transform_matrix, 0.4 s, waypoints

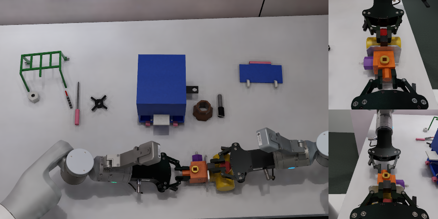R 436 -172 81, 3 97 -25, 100 -3 1, 14. L 434 -98 49, -2 -94 -35, -100 3 -1, 16. Camera 114 -25 1039, 45 -4 -89, -9 -100 0
right matrix: 0.001 1.000 0.029 0.436 0.255 -0.028 0.967 -0.172 0.967 0.007 -0.255 0.081; gripper: 0.014
left matrix: -0.014 -1.000 -0.022 0.434 -0.348 0.025 -0.937 -0.098 0.937 -0.006 -0.349 0.049; gripper: 0.016

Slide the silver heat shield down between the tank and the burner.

right matrix: 0.004 1.000 0.031 0.436 0.255 -0.031 0.966 -0.172 0.967 0.004 -0.255 0.081; gripper: 0.026
left matrix: -0.014 -1.000 -0.022 0.434 -0.348 0.025 -0.937 -0.099 0.937 -0.006 -0.348 0.049; gripper: 0.029
